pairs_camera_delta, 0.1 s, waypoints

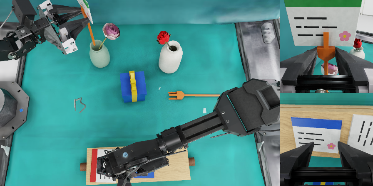R -30 213 694, 9 32 94, -100 7 7, 43. L -155 -214 644, 85 -49 21, 53 80 -27, 29. Camera 827, 2 -33 -94

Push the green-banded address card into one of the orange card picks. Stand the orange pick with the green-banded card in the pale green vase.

R: position x=+0 y=+1 z=+4 rotation rx=-0.6 ry=-0.2 rz=+0.1 grip=+27 | L: position x=+1 y=+2 z=+6 rotation rx=-0.1 ry=+0.1 rz=-0.3 grip=-11
